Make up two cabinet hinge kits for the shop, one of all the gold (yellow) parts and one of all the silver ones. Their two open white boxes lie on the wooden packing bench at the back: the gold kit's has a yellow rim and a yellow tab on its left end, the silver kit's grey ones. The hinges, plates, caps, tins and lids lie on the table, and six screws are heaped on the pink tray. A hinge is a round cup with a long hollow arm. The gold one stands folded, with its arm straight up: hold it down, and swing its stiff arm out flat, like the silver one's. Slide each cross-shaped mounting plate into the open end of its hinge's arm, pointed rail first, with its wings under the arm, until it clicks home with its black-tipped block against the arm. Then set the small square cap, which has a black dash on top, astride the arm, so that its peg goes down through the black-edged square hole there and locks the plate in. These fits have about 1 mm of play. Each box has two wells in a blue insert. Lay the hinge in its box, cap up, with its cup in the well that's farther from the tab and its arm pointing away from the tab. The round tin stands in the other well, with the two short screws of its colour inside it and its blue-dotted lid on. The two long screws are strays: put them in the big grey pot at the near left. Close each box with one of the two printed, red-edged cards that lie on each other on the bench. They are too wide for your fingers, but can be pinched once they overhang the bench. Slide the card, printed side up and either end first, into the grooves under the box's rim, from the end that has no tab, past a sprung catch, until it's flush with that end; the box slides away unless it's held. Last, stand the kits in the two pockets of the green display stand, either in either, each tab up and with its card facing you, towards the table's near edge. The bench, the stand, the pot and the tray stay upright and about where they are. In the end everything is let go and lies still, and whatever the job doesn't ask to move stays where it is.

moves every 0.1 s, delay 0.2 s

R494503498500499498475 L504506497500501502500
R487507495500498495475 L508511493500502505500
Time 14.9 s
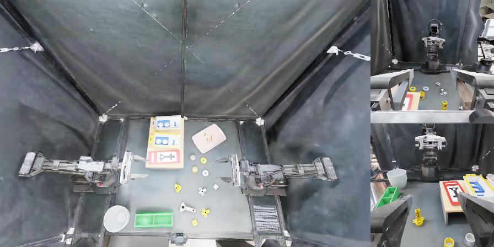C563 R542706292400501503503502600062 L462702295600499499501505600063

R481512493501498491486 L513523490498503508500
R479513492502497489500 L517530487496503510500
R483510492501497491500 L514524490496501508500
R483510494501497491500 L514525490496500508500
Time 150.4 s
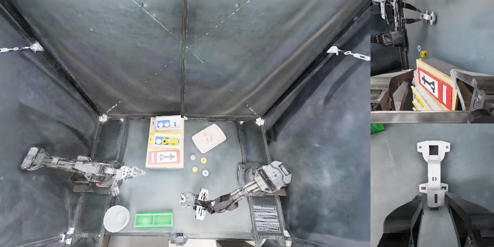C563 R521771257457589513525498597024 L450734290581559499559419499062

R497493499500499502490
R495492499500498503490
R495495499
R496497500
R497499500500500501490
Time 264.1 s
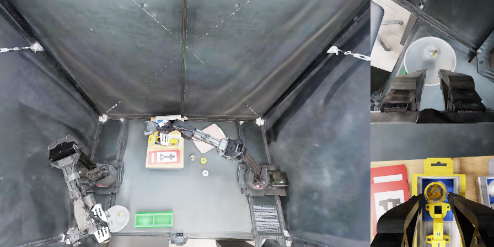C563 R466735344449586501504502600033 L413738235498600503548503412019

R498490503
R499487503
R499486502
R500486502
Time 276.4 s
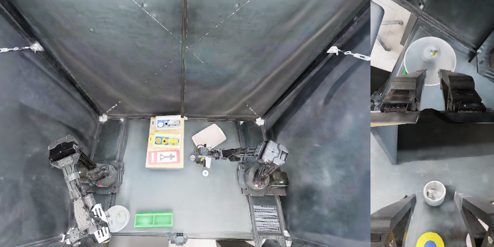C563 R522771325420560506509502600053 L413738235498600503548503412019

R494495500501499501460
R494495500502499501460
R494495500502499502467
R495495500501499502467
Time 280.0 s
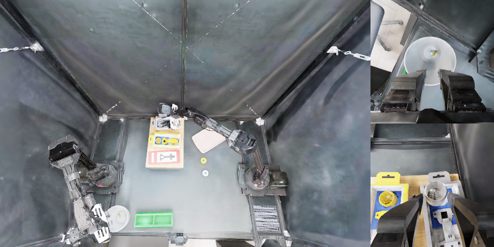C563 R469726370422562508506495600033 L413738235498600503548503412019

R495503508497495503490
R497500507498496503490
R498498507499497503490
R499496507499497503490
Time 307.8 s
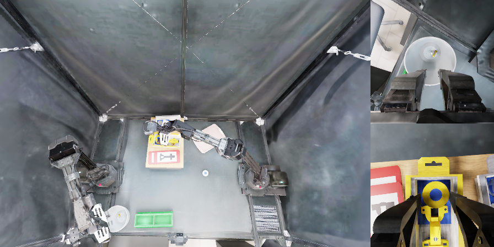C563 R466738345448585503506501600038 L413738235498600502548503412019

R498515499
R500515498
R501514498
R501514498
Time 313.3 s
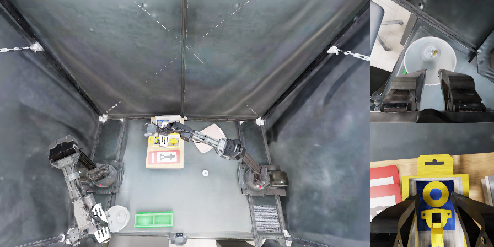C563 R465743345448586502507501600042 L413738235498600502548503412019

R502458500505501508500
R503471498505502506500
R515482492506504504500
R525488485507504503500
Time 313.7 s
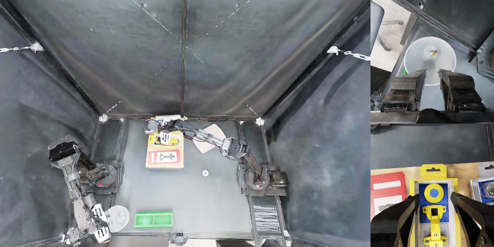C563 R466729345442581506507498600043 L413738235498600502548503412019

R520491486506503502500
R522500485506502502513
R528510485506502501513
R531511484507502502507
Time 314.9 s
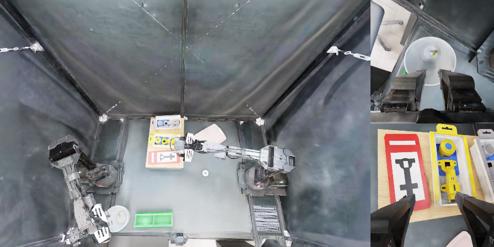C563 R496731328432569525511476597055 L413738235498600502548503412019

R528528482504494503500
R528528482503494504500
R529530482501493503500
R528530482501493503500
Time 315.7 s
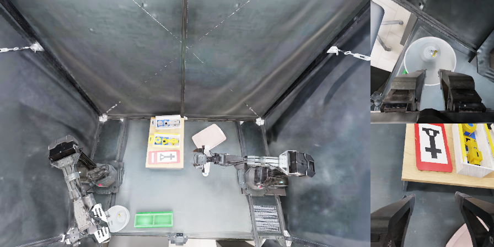C563 R517742316420556519502471596055 L413738235498600502548503412019

R530535485496494500500
R529535485494495500500
R530536485492496498500
R529537485491496497500
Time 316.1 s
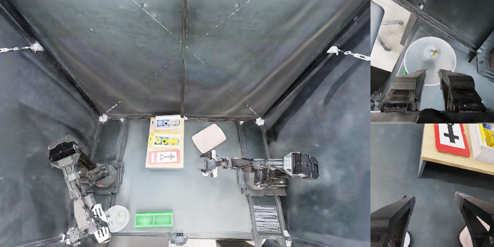C563 R527749310415552510495473596055 L413738235498600502548503412019

R527535486491497497500
R521530489492498496500
R517529492492499495500
R514529493491499494500
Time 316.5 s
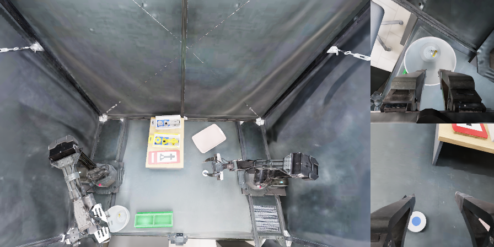C563 R536756305414550502491480598055 L413738235498600502548503412019

R513528494491499493500
R512526495492500493500
R511524495494500494500
R510522495494500494500
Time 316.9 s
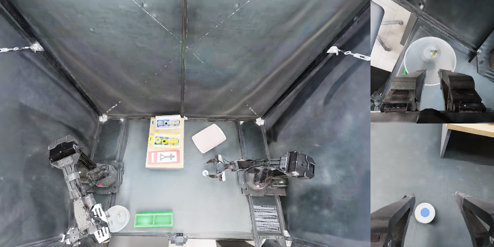C563 R539761303414551497489487599055 L413738235498600502548503412019

R510522496494500494500
R510522496494500494500
R511521496494500494500
R509519496495500495500
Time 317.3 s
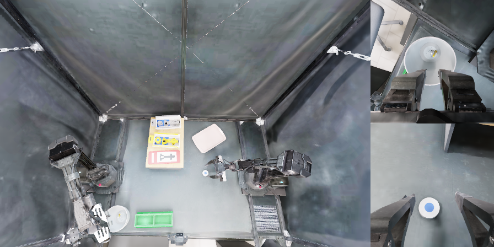C563 R540764302415553495488491599055 L413738235498600502548503412019

R508516497496501495500
R507515497497501495500
R507514497497500495500
R506514497497500495500
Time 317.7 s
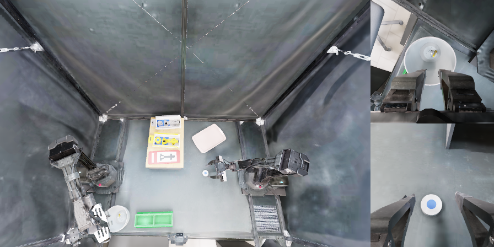C563 R541765301415553494489494599055 L413738235498600502548503412019

R506514498497500495500
R505511498498500496500
R503507499
R502504499
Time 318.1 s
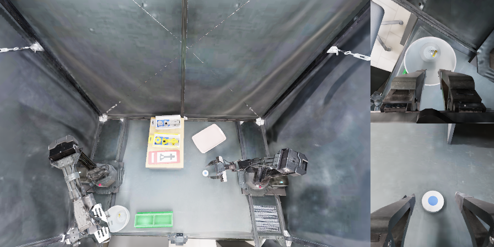C563 R542767301417555493489496599055 L413738235498600502548503412019

hold
hold
hold
hold
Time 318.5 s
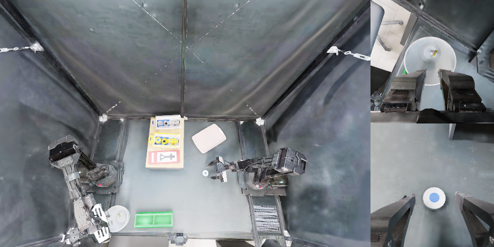C563 R543769300418556492489497599055 L413738235498600502548503412019

R498503500499500499500
R497506500499499498500
R496508499499499498500
R494507501499499498500
R493505501499499499500
R493505501499499499500
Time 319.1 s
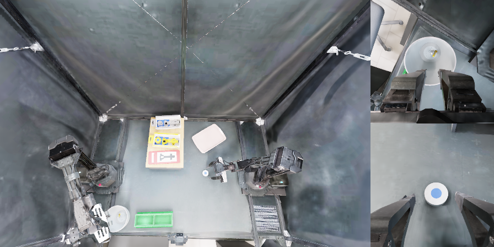C563 R544772300420559491488499599055 L413738235498600502548503412019

R493505501499499499500
R493504501
R493500501
R495498501
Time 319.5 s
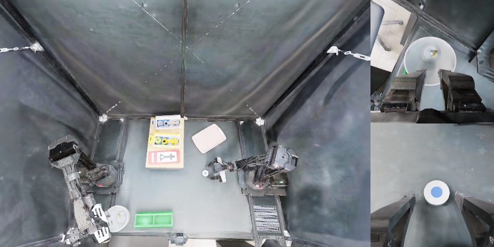C563 R543775300422562490488501599055 L413738235498600502548503412019

R495496501
R495497501
R495497501
R496497500
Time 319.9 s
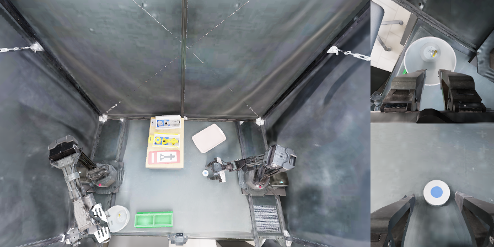C563 R543775300422562489488502599055 L413738235498600502548503412019

R497498500
R498499500
hold
hold
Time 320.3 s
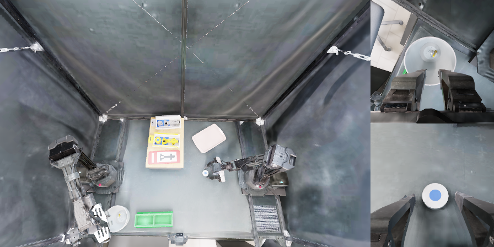C563 R542775300422561490488501599055 L413738235498600502548503412019

hold
R500500499500499499460
R500500500500499499460
R500499500500500500460
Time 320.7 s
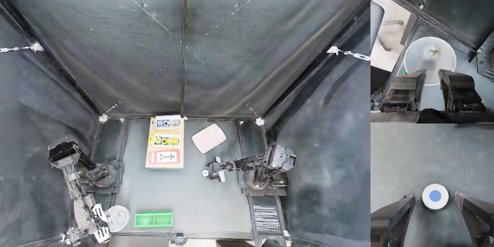C563 R541775300422561489487501599048 L413738235498600502548503412019

R500499501500500500462
R500499501500500500462
R501500501500500500462
R500492501501501502490
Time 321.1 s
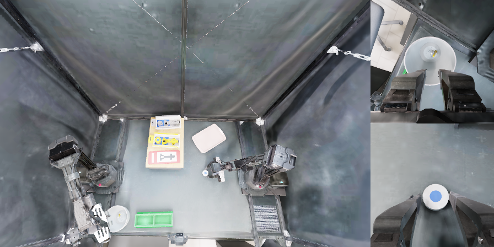C563 R541775300422561489486501599038 L413738235498600502548503412019

R499485501502501505490
R499475502506501507490
R500469503510500508490
R496461506514501508490
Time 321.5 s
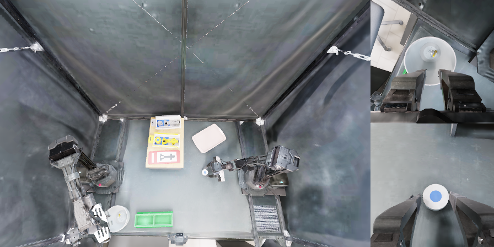C563 R540770301419558491487497599038 L413738235498600502548503412019

R492456510516503508490
R485454517515506506490
R477453524513508505490
R469456532509511502490
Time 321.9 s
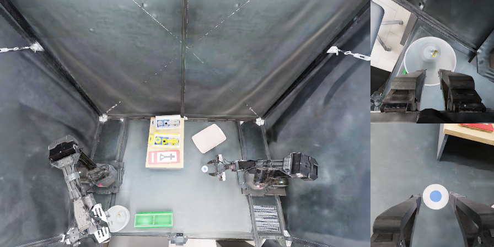C563 R537756304413550502490479597038 L413738235498600502548503412019

R466461535506512499490
R467470533502511497490
R469478530499509496490
R471483529499508496490
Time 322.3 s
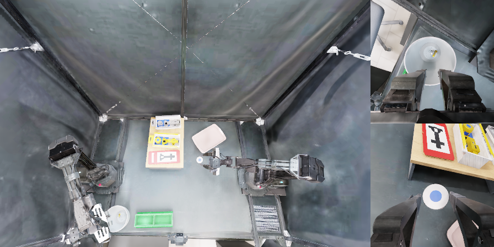C563 R527741315414547519502466594038 L413738235498600502548503412019

R471484531499508495490
R471487533498508495490
R471488533497507495490
R471489533495506495490
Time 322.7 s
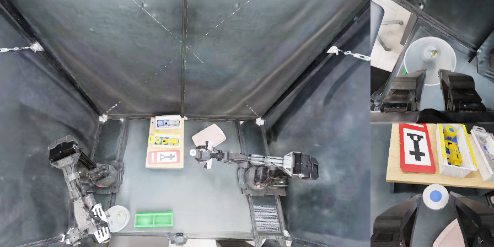C563 R517736324419552526509467594038 L413738235498600502548503412019

R471489533492506495490
R470490532490507496490
R469491532491506497490
R469492532493503497490
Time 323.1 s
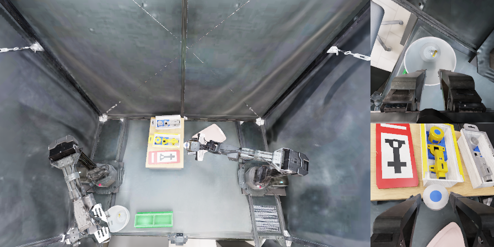C563 R508733335425559529512470594038 L413738235498600502548503412019

R470492532493502498490
R471493533492502499490
R470493533492501499490
R470493533493500499490
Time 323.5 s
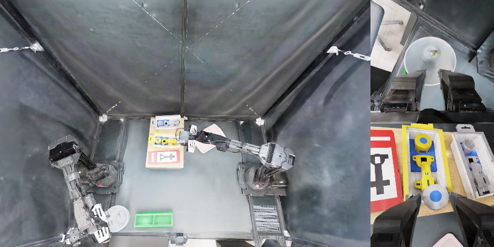C563 R497732345429566525514478597038 L413738235498600502548503412019

R470493532493498501490
R470493532493497502490
R471493533493497503490
R471494532494496504490
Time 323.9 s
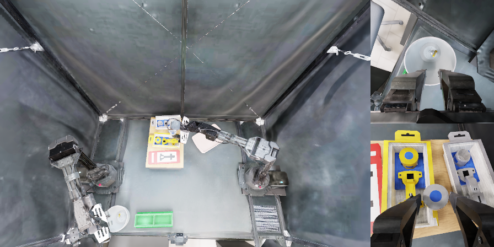C563 R486733355430569518512487598038 L413738235498600502548503412019

R471495531494494505490
R473494529495494505490
R482491521496496505490
R485490518498496506490
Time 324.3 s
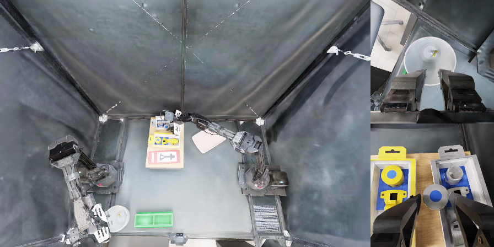C563 R476735365428569507506496600038 L413738235498600502548503412019

R485490515499495506490
R487492515499495505490
R490490514499496505490
R492489512500497505490
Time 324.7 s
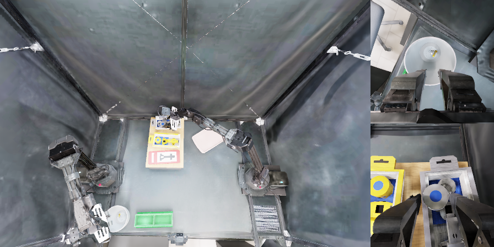C563 R470737371425567500500500600038 L413738235498600502548503412019

R493488510501498505490
R496487507501499504490
R497487506501498504490
R496488506501498504490
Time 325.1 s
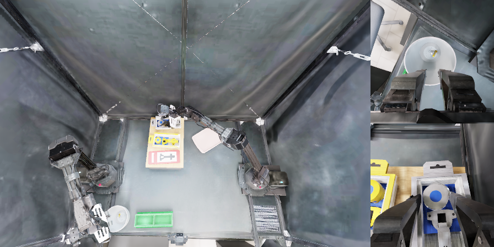C563 R467739374424565497497502600038 L413738235498600502548503412019

R496489507500498504490
R497489508500498504490
R499487506501499503490
R500485505501500503490
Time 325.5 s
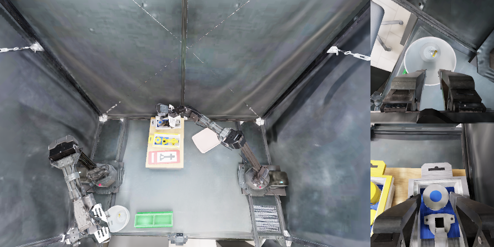C563 R465741375423564494495503600038 L413738235498600502548503412019

R500483503502500503490
R500484503501500503490
R500484503501500503490
R501484503502500503490
R501486503
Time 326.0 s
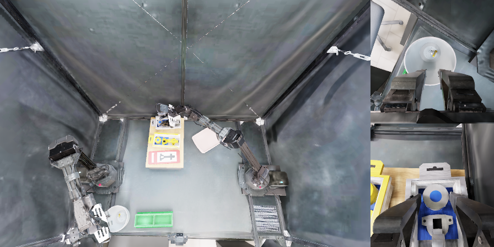C563 R465741375423563493494503600038 L413738235498600502548503412019

R501487502
R501488501
R500489500
R500494500
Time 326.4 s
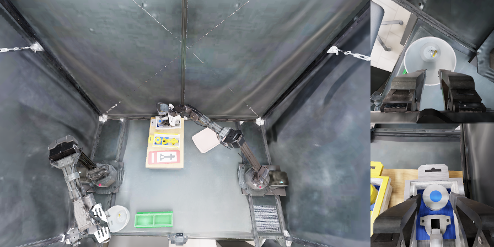C563 R465740376422562494494502600038 L413738235498600502548503412019

R500497500
hold
hold
hold
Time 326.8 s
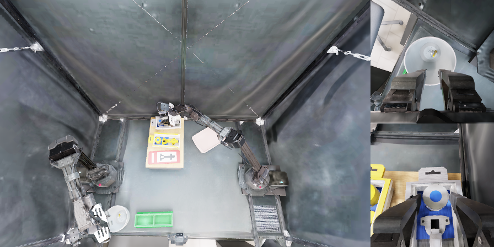C563 R465738376421561494494502600038 L413738235498600502548503412019

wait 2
R499503499
R499506498500499500490
R498508497500498500490
R498511496
R499511497
